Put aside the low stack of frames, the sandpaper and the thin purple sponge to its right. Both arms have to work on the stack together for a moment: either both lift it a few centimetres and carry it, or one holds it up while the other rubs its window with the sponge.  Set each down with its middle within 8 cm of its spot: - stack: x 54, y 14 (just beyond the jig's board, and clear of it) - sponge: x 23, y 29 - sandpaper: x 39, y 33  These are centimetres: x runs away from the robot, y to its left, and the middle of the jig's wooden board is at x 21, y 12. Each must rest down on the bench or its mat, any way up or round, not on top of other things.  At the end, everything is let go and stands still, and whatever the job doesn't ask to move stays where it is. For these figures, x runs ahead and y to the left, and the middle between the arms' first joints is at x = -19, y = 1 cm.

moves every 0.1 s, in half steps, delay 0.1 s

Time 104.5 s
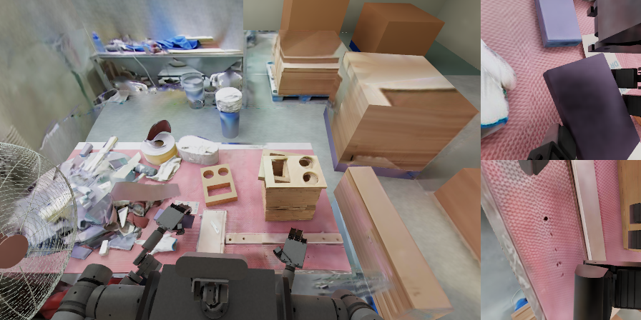C547 R565774354506597524422520440103e562744229 L421779388508600498498502600058e362756277

L498500498500500502507e569524462
L500500498500500500508e569524464
L500500500500500500507e569524464
L500500500500500500507e569524464
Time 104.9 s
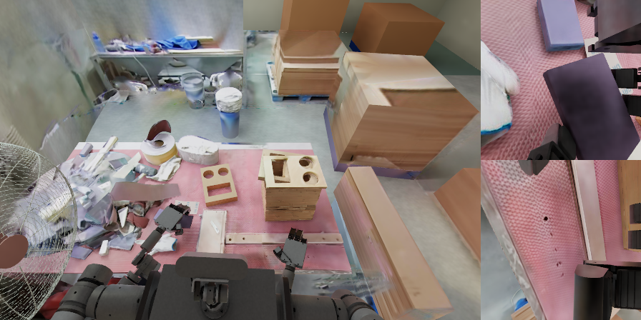C547 R565774354506597524422520440103e562744229 L421779388508600499498501600058e362756277

L500500500500500500507e569524464
L500512500500500500505
L500524500
L500528500500500500507
L500528500500500500507
L500528500500500500507
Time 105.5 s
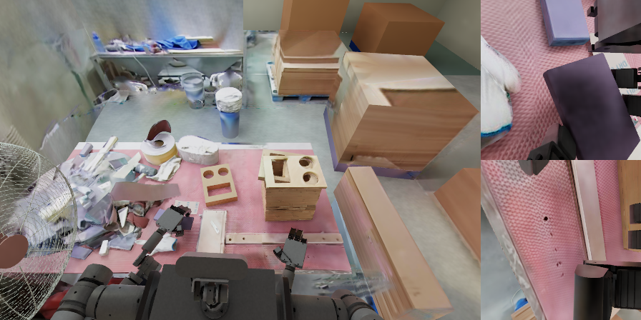C547 R565774354506597524422520440103e562744229 L421784388508600498498502600058e364756275

L502522500500500498507
L502522500500500498507
L500526500500500500507
L500528500500500500507
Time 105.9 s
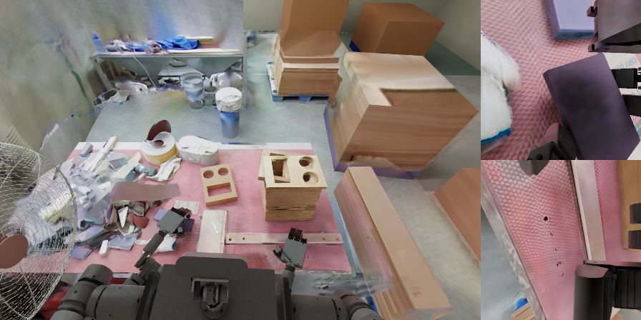C547 R565774354506597524422520440103e562744229 L421789388509600498498502600058e366757274

L500526500500500500507
L500526500500500500507
L500522500500500500507
L500516500500500500507e529506489
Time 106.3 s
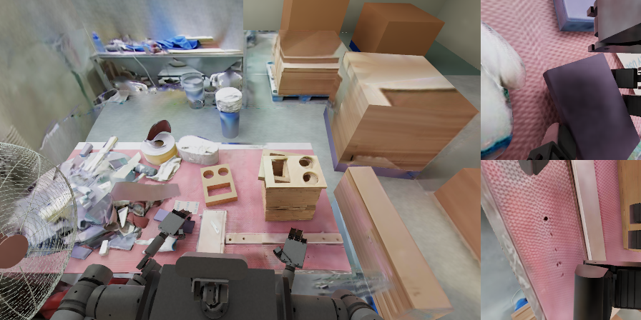C547 R565774354506597524422520440103e562744229 L421795388509600498498502600058e369758273

L502514500500500500507e531506489
L498514498501502506527
L500502500500500502527
L500492500500500500527
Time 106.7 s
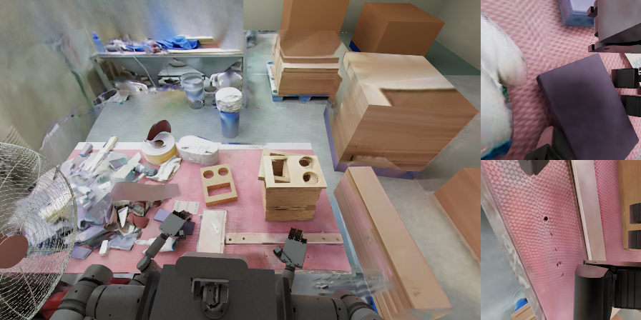C547 R565774354506597524422520440103e562744229 L421797388508600498498502600068e373758272

L500488500500500500520
L500482500500500500515
L500474500500500500508
L498472500500500502505
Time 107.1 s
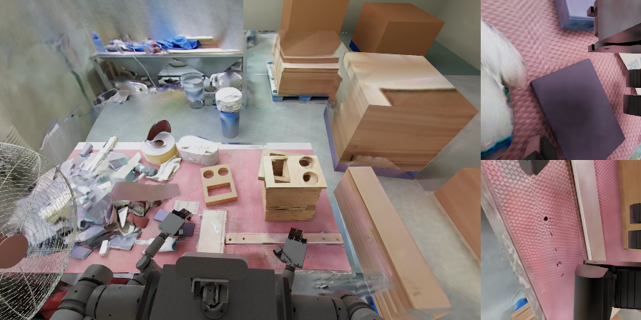C547 R565774354506597524422520440103e562744229 L421794388509600498498502600093e370758272

L500472500
L500472500
L500472500
L500472500
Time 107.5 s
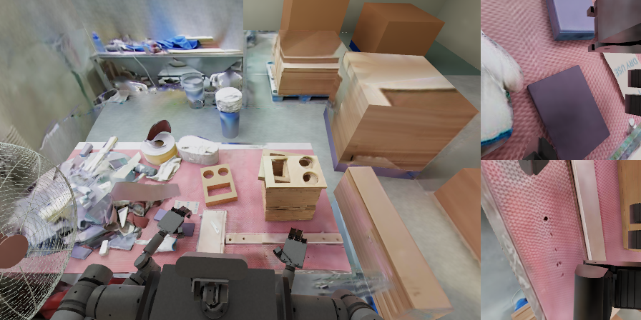C547 R565774354506597524422520440103e562744229 L421788388507600498498502600095e365757274

L500482500
L498494500
hold
hold
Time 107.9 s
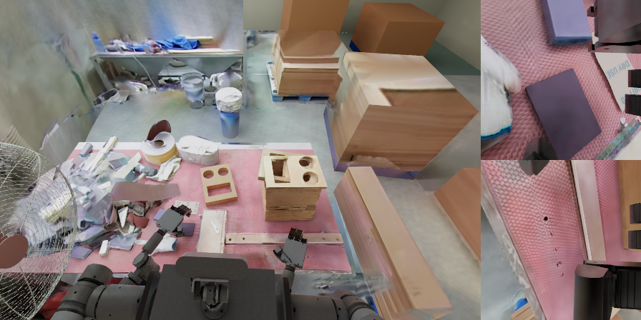C547 R565774354506597524422520440103e562744229 L421784388507600499498501600095e362756276

hold
hold
hold
hold
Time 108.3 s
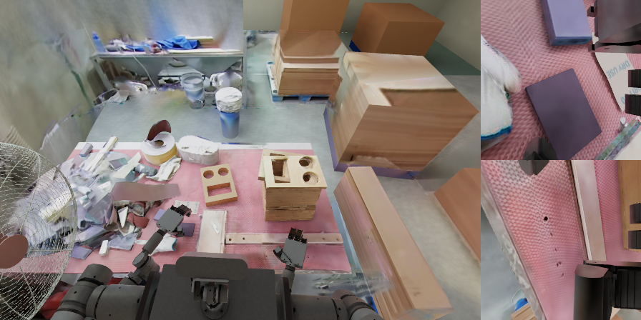C547 R565774354506597524422520440103e562744229 L421784388507600499498502600095e362756276

hold
hold
hold
hold
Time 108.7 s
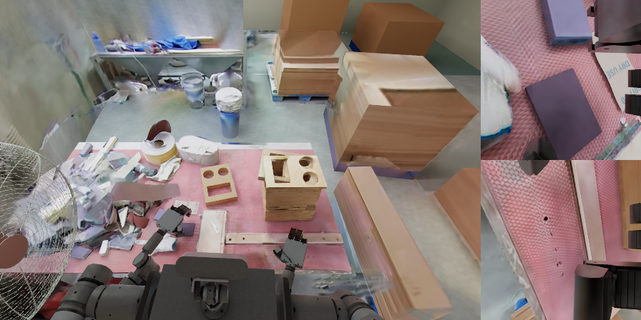C547 R565774354506597524422520440103e562744229 L421784388507600499498502600095e362756276

hold
hold
hold
hold
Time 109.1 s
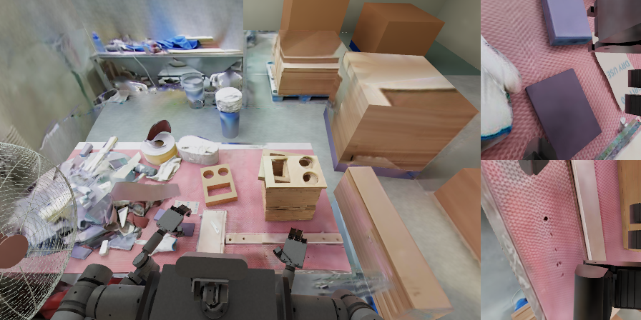C547 R565774354506597524422520440103e562744229 L421784388507600499498502600095e362756276

done
